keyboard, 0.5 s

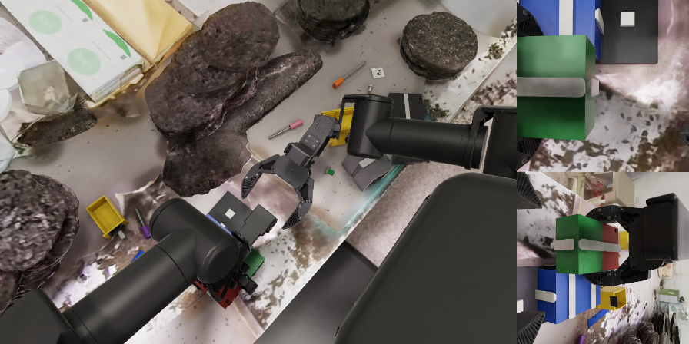R -3 843 172, -55 44 -71, -79 0 61, 107. L -60 883 58, 0 100 0, 78 0 -63, 88. Camera 946, 0 95 31, 100 0 0

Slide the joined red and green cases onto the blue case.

L> a2 w2 x4
